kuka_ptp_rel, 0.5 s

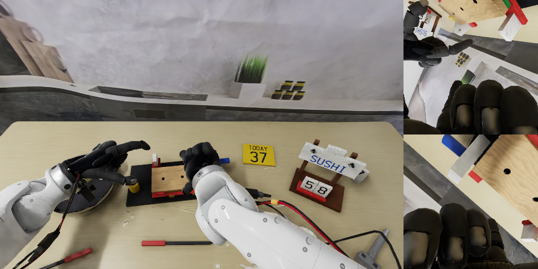R joints -62 -71 31 -86 -90 21 27, 526 -1 89, 21 2 -98, -97 -10 -22, 87, tips -86 -107 182, -70 -226 187, -26 -129 97, -21 -133 86, 2 -125 79. L joints 69 -51 -55 -65 31 -48 15, 496 155 155, -11 -92 -38, 95 -21 23, 71, tips -63 105 200, -39 192 202, -20 121 110, -9 124 99, -1 121 84. Camera 163 -12 615, 70 1 -72, 0 -100 -1

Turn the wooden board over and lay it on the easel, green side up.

R: GRIP(88.7)
L: PTP_REL {A1 5.52, A2 1.22, A3 2.17, A4 -2.55, A5 -20.66, A6 0.75, A7 -1.89}
L: GRIP(81.8)
L: SET_thumb({thumb_x -5.5, thumb_y -4.7, thumb_z -1.7})
L: SET_index({index_x -5.5, index_y 5.4, index_z -0.3})
